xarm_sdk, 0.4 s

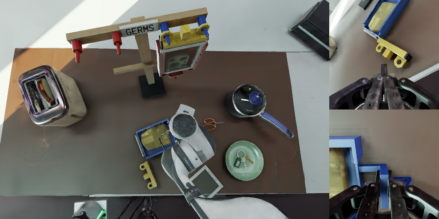R 490 -81 23, 1 -5 -100, 39 -92 5, 13. L 153 69 99, 81 11 -58, -31 -76 -58, 0. Camera 470 4 763, 15 -2 -99, 0 -100 2
right.set_servo_cartesian([489.7, -81.2, 23.2, 177.3, 0.4, 22.8])
right.set_gripper_position(120)
left.set_servo_cartesian([152.5, 68.6, 98.9, -135.2, -35.2, -51.9])
left.set_gripper_position(3)

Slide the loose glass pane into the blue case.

right.set_servo_cartesian([489.7, -81.2, 23.3, 177.3, 0.3, 22.8])
right.set_gripper_position(0)
left.set_servo_cartesian([155.2, 60.4, 94.0, -126.8, -30.7, -62.2])
left.set_gripper_position(0)
